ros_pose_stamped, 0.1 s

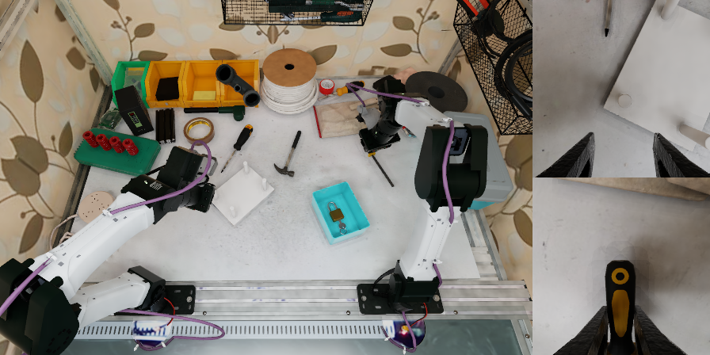R 432 -292 32, 18 9 -98, 33 -95 -2, 17. L 251 181 108, 46 -17 -87, -36 -93 -1, 39. Camera -114 -4 840, 49 3 -87, 0 -100 -4
right_pose: {position: {x: 0.4315, y: -0.2920, z: 0.0315}, orientation: {x: -0.981, y: -0.163, z: -0.097, w: 0.027}}
right_gripper: {position: 0.0169}
left_pose: {position: {x: 0.2514, y: 0.1809, z: 0.1081}, orientation: {x: 0.951, y: -0.178, z: 0.249, w: 0.044}}
left_gripper: {position: 0.0387}

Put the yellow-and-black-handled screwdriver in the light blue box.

right_pose: {position: {x: 0.4320, y: -0.2901, z: 0.1188}, orientation: {x: -0.977, y: -0.168, z: -0.127, w: 0.027}}
right_gripper: {position: 0.0021}
left_pose: {position: {x: 0.2490, y: 0.1811, z: 0.1050}, orientation: {x: 0.951, y: -0.180, z: 0.247, w: 0.045}}
left_gripper: {position: 0.0398}
